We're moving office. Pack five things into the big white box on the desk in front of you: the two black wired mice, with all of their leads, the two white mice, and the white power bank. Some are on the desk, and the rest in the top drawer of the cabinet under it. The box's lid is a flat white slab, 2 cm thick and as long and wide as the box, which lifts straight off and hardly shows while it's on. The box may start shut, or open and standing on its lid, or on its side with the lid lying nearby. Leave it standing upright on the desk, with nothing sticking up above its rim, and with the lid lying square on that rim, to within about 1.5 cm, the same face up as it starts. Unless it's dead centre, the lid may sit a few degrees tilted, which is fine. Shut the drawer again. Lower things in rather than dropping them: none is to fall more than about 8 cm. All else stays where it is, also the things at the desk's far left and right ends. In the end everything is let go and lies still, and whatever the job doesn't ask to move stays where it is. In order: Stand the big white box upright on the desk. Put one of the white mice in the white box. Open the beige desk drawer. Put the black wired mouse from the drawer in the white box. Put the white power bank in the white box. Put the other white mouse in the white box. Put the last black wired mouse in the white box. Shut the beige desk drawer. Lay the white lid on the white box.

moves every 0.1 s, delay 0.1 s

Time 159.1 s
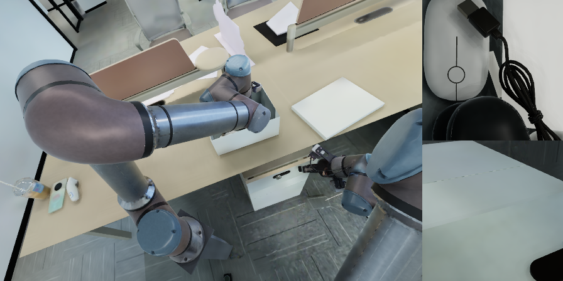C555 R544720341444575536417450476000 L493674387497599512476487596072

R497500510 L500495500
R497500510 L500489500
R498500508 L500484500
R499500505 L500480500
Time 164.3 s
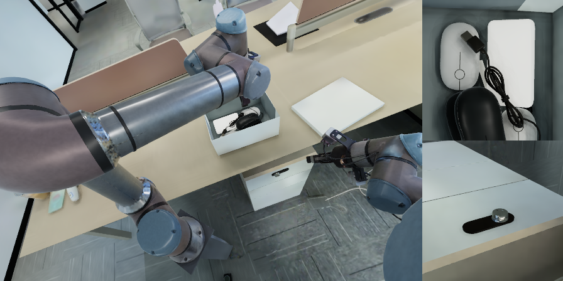C555 R546682333444575536417449476000 L493641387497599512476488596087

R502495500
R502495500
R502495500
R502495500
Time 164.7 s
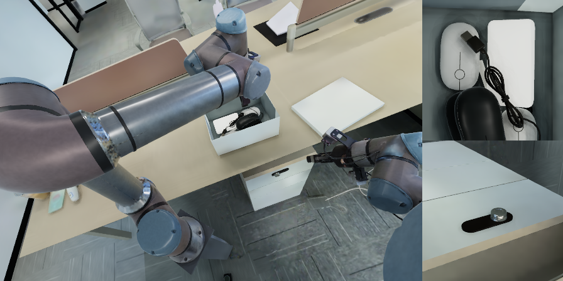C555 R546681333444575536417449476000 L493641387497599512476488596087

R502496500
R502497500
R502498500
R502499500
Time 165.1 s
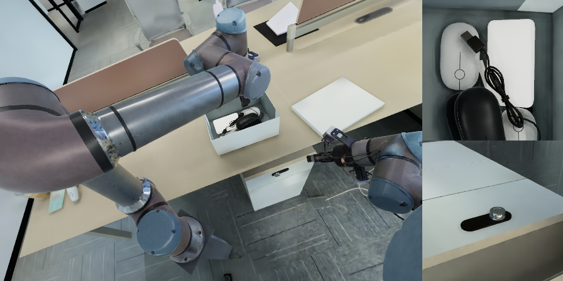C555 R546680333444575536417449476000 L493641387497599512476488596087

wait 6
R501500502
R507499508501500499500
R516498518501499498500
R528496531501499497500
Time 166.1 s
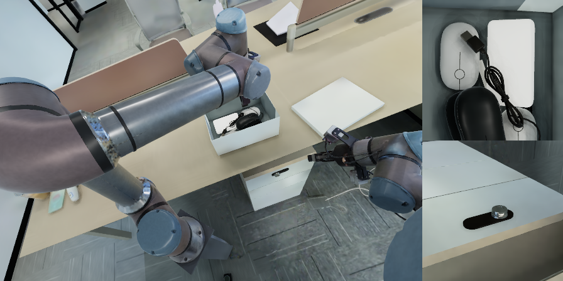C555 R548680334445575536417450476000 L493641387497599512476488596087

R541495544502498496500
R552493556502498495500
R563492565502497494500
R572490573502497493500
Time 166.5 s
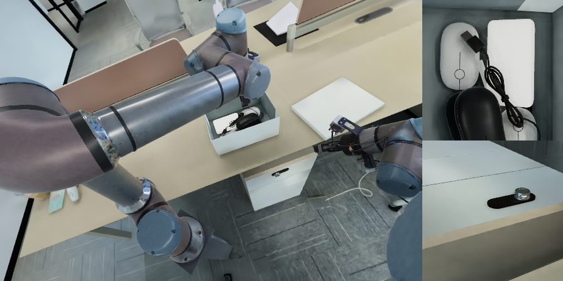C555 R558678345447577537415454474000 L493641387497599512476488596087

R580489578502496492500
R586488582503496491500
R590487583503495491500
R593486582503495491500
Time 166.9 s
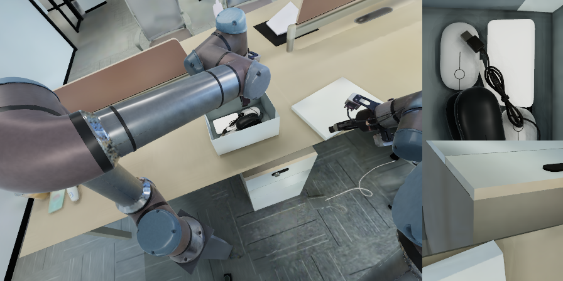C555 R578675364451579537413460470000 L493641387497599512476488596087

R594486579503495491500
R593486575502495490500
R590487569502495490500
R586487563502495490500
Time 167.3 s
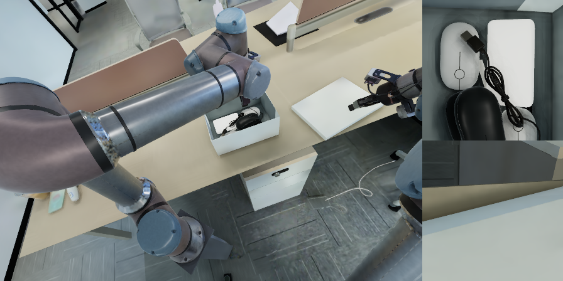C555 R600672384456582537412468466000 L493641387497599512476488596087

R581488556502495491500
R575489548502495491500
R568490541501496492500
R560492534501496493500
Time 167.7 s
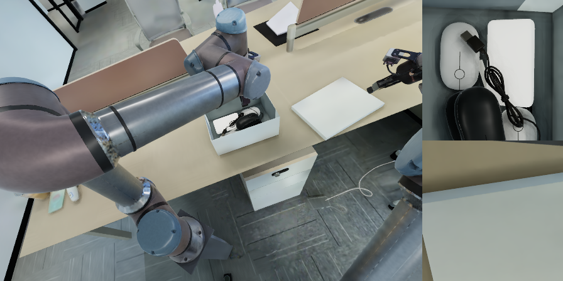C555 R620668397461585536411476462000 L493641387497599512476488596087

R552493527501496494500
R543495521501497495500
R534496516501497496500
R524498511500498497500
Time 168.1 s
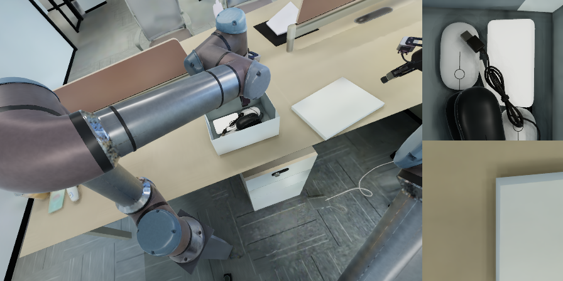C555 R632666403465586536411481459000 L493641387497599512476488596087

R515500507
R508501504
R504501502
R502502501
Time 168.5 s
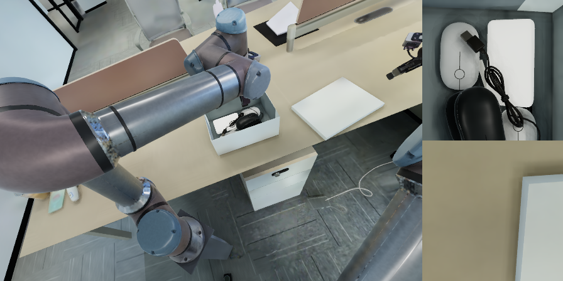C555 R636666405466587536411482458000 L493641387497599512476488596087

hold
hold
hold
hold
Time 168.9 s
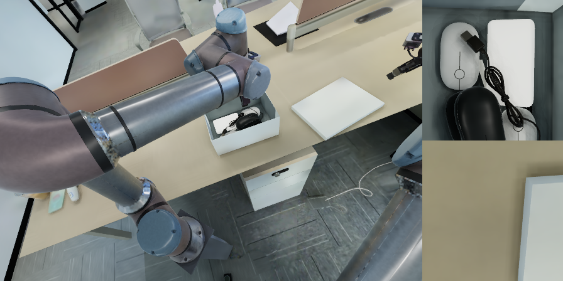C555 R636666405466587535411482458000 L493641387497599512476488596087

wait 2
L514504501499499499500
L552514503498495497500
L603531502496491495500
R499498500 L597529501496492495500
R500498500 L633545493495489494500
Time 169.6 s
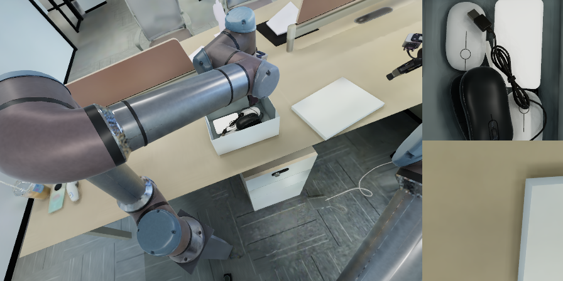C555 R636667405466587535411482458000 L507645388499599510472490595087

R500498500 L604537492496491496500
L628551481494489495500
L597541483495492497500
L607549475495491496500
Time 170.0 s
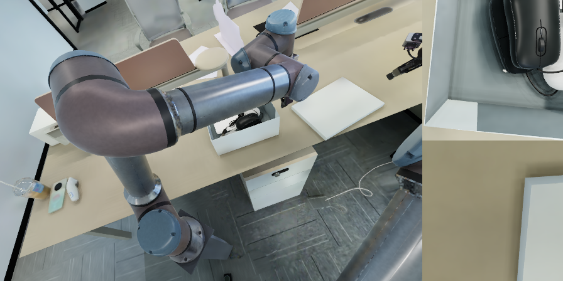C555 R636666405466587536411482458000 L535655385503600506464495593087

L592545475495492497500
L569535480496494498500
L545524486497496499500
L525514492499497499500
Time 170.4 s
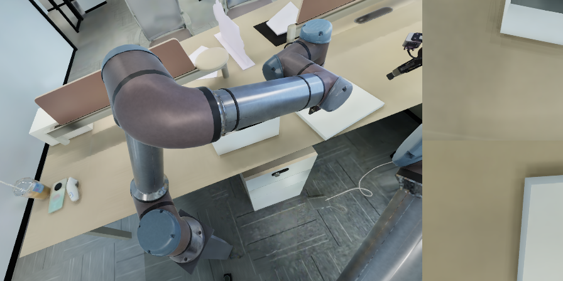C555 R636666405466587536411482458000 L554664380504600503458499591087

L513507496
L506504498
L503502499
L502502499
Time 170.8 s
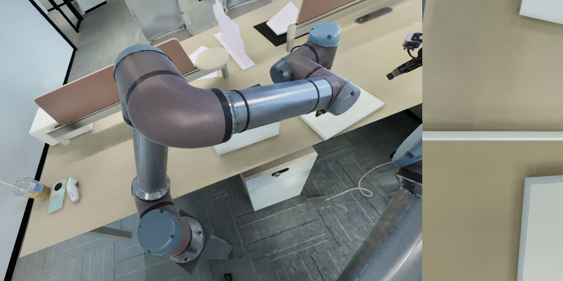C555 R636666405466587536411482458000 L557666379505600503457500590087

hold
hold
hold
hold
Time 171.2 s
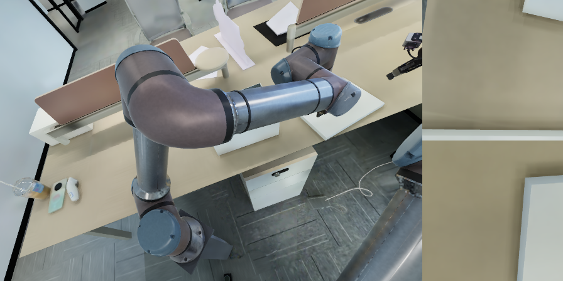C555 R636666405466587535411482458000 L558666379505600503457500590087

hold
R497504503 L497505500
R495508505 L496511499
R492512508 L495516499
R490515510 L494520498
R488516511 L493522498
R488517512 L493523498
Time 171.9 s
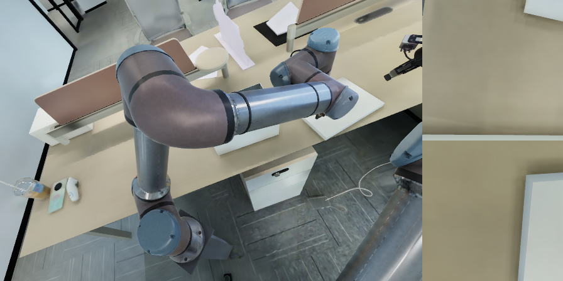C555 R634669407466587535411482458000 L557670379505600503457500590087

R488517512 L493523498
R488517512 L493524498
R488518512 L493524498
R488518512 L493524499
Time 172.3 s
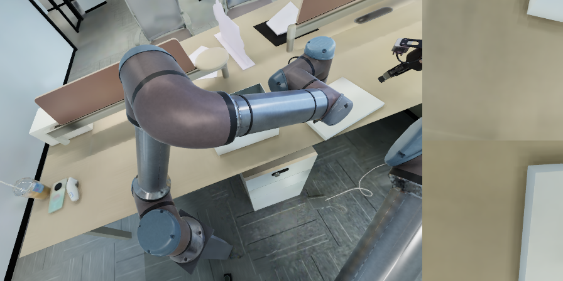C555 R632673409466587535411482458000 L556676378505600503457500590087

R489518511 L494524499
R490519511 L494524499
R491520510 L495524499
R492521509 L495524499
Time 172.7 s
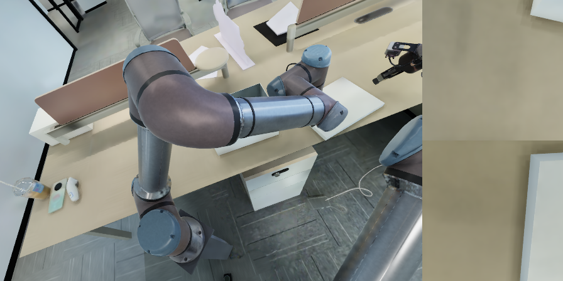C555 R630677412466587535411482458000 L554681377505600503457500590087

R493522507 L496524499
R494522506 L497524500
R495523504 L497524500
R496523503 L498524500
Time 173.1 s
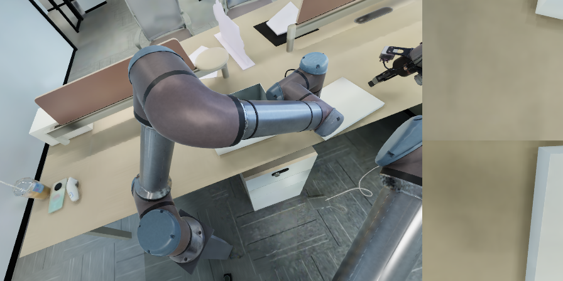C555 R628682413466587536411482458000 L554687377505600503457500590087

R493519499 L502519502
R489514497 L506513504
R486508494 L510508506
R483504493 L514503508
